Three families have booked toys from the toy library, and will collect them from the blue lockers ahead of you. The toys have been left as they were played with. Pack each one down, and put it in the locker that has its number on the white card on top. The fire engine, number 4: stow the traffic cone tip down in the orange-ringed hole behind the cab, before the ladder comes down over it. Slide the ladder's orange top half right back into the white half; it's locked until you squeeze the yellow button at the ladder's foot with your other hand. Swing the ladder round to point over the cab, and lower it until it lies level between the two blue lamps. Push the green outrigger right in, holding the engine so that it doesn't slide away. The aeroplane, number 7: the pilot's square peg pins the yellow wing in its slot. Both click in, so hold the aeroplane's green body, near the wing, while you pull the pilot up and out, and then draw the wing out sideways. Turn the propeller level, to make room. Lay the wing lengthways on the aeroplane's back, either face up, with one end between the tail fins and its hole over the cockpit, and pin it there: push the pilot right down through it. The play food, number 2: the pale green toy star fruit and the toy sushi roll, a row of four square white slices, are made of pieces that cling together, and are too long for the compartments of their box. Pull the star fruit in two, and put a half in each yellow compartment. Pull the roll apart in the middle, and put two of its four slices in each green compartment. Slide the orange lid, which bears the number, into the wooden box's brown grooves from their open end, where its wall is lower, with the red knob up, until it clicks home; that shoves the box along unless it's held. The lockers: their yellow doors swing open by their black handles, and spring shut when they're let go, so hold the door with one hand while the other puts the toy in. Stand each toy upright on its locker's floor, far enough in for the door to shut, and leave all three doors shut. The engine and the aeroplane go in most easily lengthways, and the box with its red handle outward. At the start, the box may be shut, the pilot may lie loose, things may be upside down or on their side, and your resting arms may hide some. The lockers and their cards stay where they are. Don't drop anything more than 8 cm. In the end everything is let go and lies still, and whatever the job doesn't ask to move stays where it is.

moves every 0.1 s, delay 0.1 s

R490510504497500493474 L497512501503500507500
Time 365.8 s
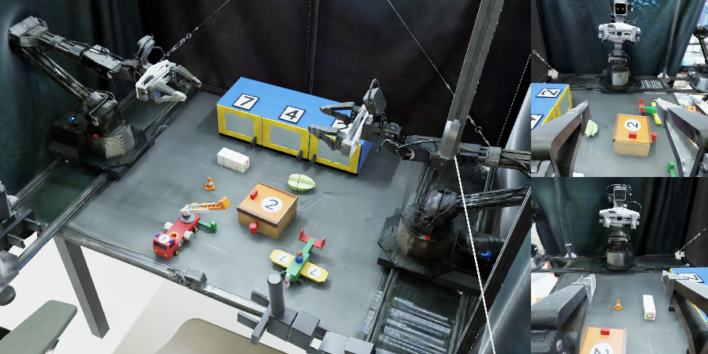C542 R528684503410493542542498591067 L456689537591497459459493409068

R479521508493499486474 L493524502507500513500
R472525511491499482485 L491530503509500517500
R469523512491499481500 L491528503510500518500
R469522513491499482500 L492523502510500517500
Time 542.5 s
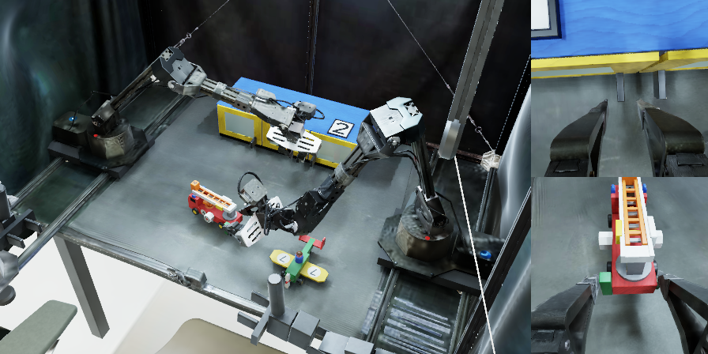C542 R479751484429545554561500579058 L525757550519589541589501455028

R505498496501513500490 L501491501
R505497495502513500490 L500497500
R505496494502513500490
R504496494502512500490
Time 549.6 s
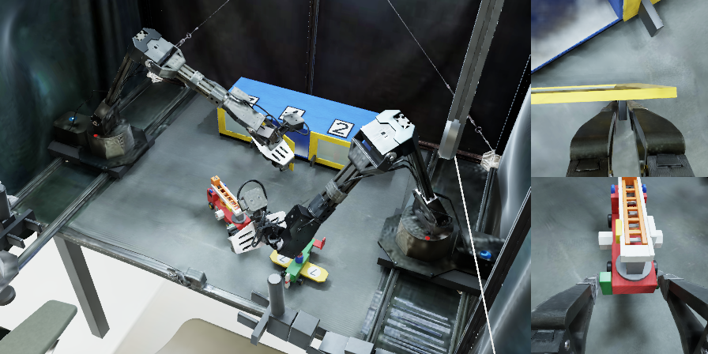C542 R484750481450545574583500555058 L513761543537589525556501417008

L477499490500522500500
L476499492500522500500
L476499494500522500500
L476499496500522500500
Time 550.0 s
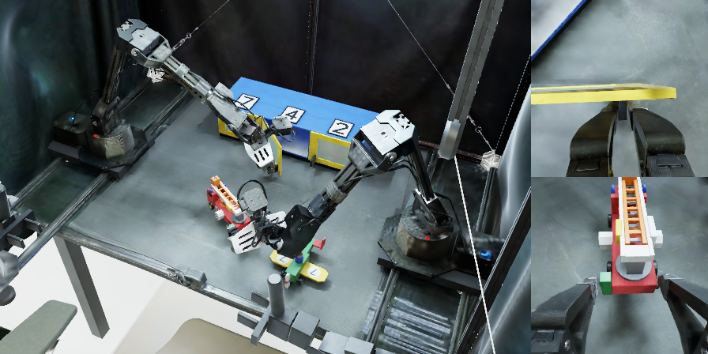C542 R484750481450545574583500555058 L505761540543589515530501405008

L476500497499521500500
L476500498499521500500
L477500501499520500500
L477501502499520500500
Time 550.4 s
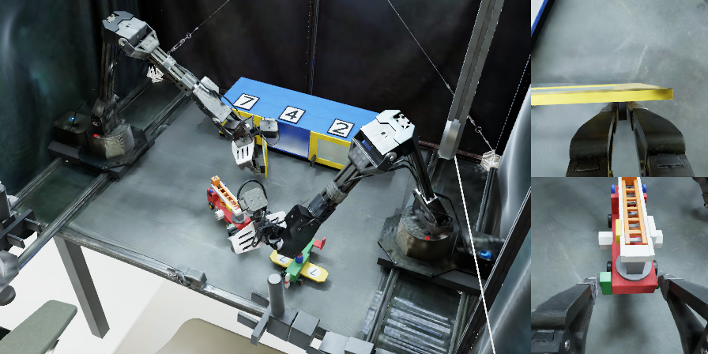C542 R484750481450545574583500555058 L494760540544590502499502400008

L479501504499518500500
L481500504498517500500
R512501510500508499490 L483501504498515500500
R523501520500515499490 L485501505497513500500
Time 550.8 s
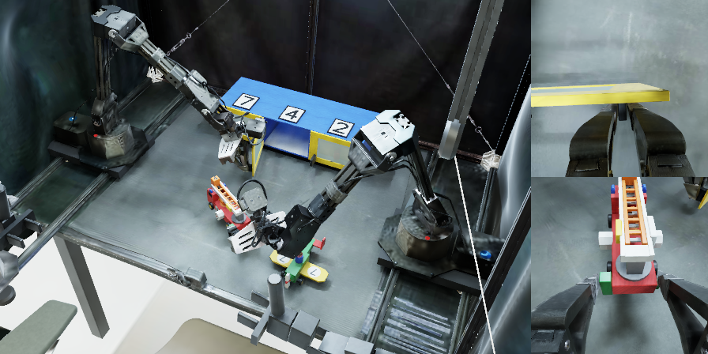C542 R484750481451545575584500555058 L487760542543590492476503403009

R531500527501520499490 L486502506497512500500
R533499530500522500490 L487502506497511500500
R531500532500523500490 L488502507498511500500
R528501533500524500490 L488502508498512500500
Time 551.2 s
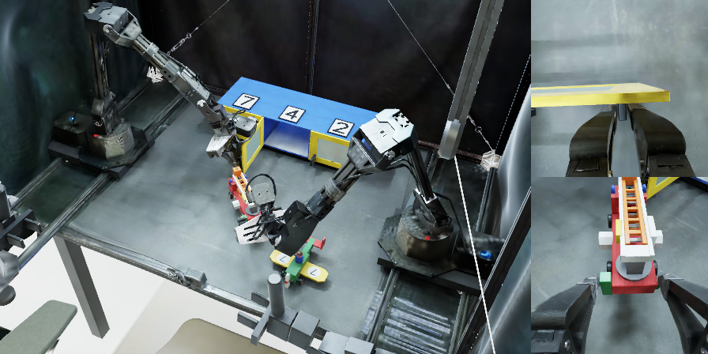C542 R493750489469545584594499535058 L482760545541590484458503409009

R521501535500524500490 L487502510498513501500
R516502537500523499490 L486502511497515501500
R509502540500523499490 L492502507497508501500
R504503542500523499490 L498502502497501501500
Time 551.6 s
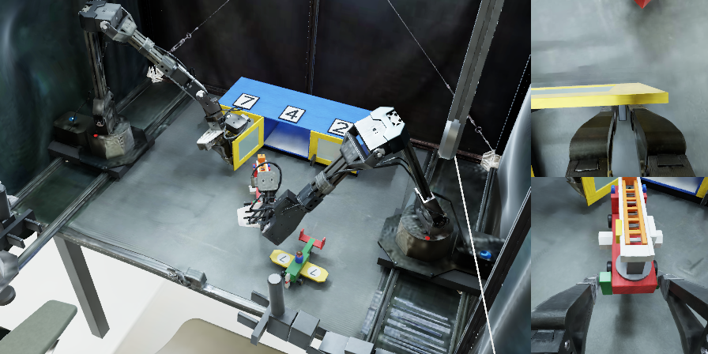C542 R500750501493545589600499508058 L476760549537590476440503420009

R497502542500522500490 L501503498498498501500
R494504542499521500490 L502503499498498501500
R495502531499515500490 L501503498498498501500
R495501527500513500490 L501504498498498501500
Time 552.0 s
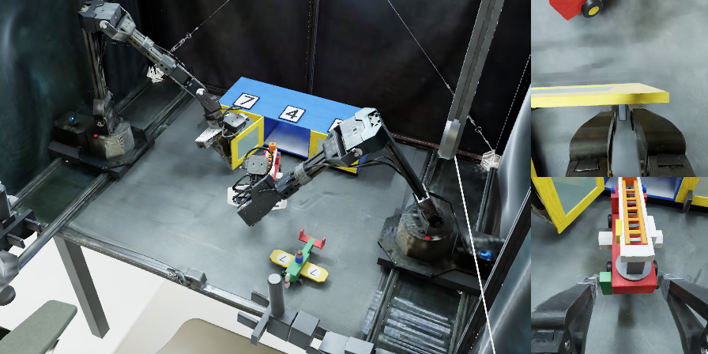C542 R499751518518546587598498480058 L476760550536590475439502421009

R495501524500511499490 L501504499
R495501522500510499490 L500503499
R497501521500509500490 L500504500
R501500517500506500490 L499504500
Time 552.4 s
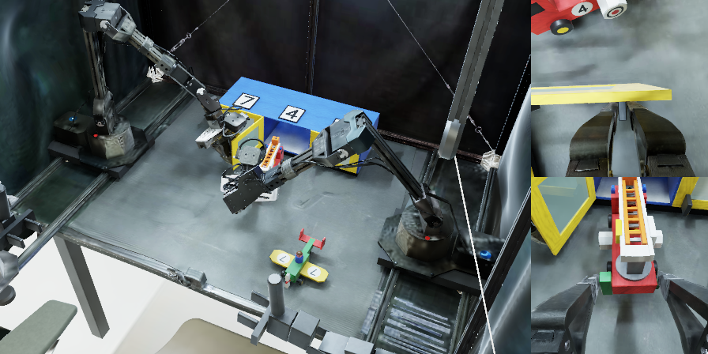C542 R498751524528545585595497470058 L476760549537589474440501420008

R502499514500504501490 L500503500
R503499511
R503499510
R503499510
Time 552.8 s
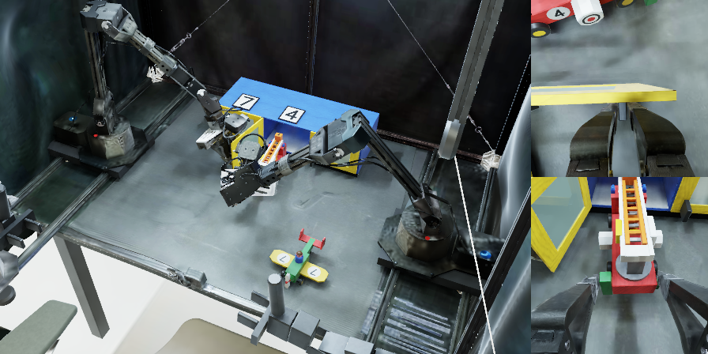C542 R499752528532546583594498465058 L476761549536590474440501420008

R503499510
R503498510500501500490
R503498508
R503498505
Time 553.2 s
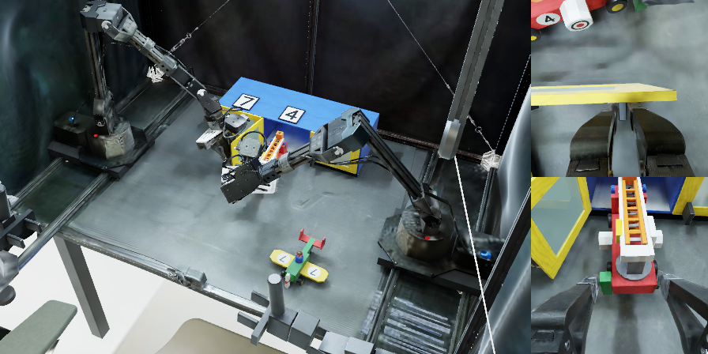C542 R499752531532546583594498465058 L476761549536590474440501420008

R501498503
R500499502
R500499502
R501498502
R500499502
R500499501
hold
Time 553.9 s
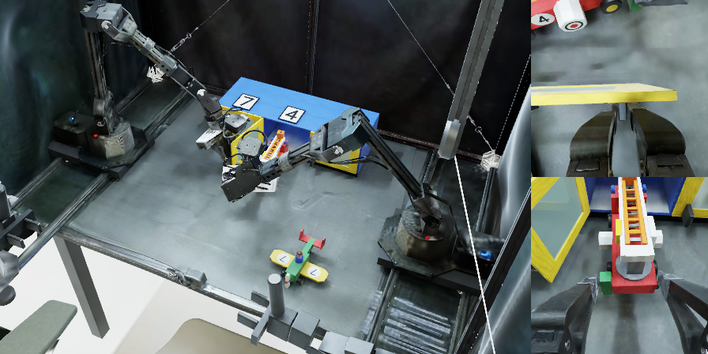C542 R500752532533546583593498464058 L476761549536590474440501420008

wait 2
R505499509
R510499519
R516500529501500500490
R519497533
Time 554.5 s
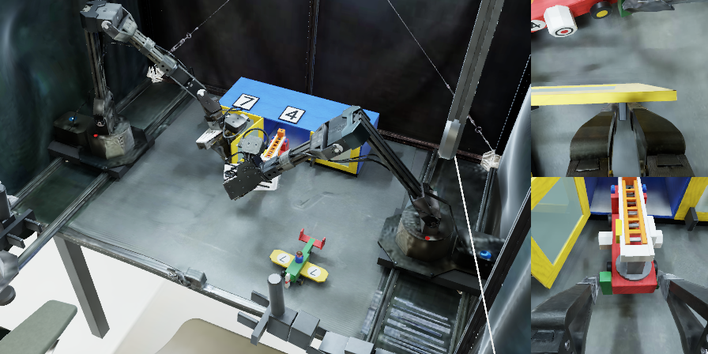C542 R501752535532546583594497465058 L476761549536590474440501420008

R520497536
R519497537
R513498525
R514498525
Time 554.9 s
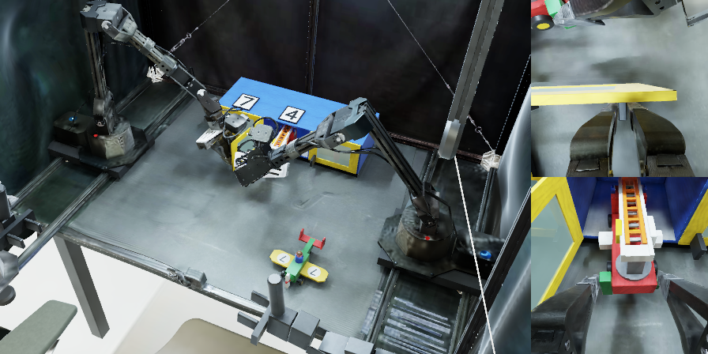C542 R508752548533545583593498464058 L476761549536590474440501420008

R515498528
R511497522
R514497524
R513497524
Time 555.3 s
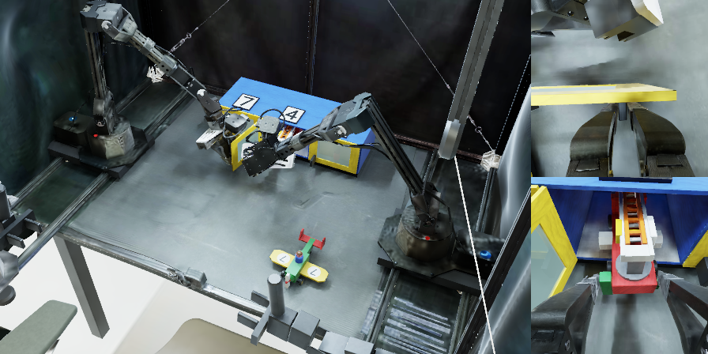C542 R512753557533545583593498464058 L476761549536590474440501420008

R512497522
R509497515
R506498512
R505498511
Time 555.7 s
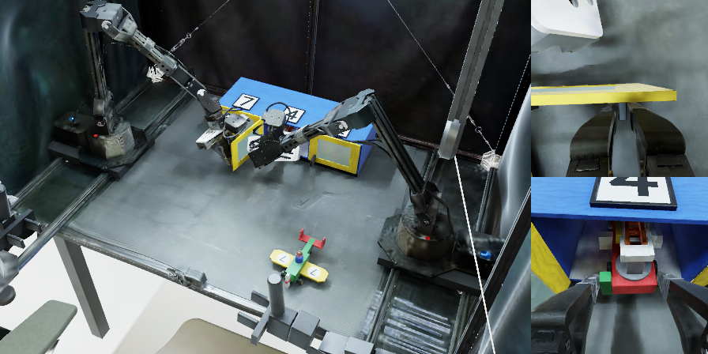C542 R516753564533545583593498464058 L476761549536590474440501420008

R505499510
R507500510
R506499508
R505501507
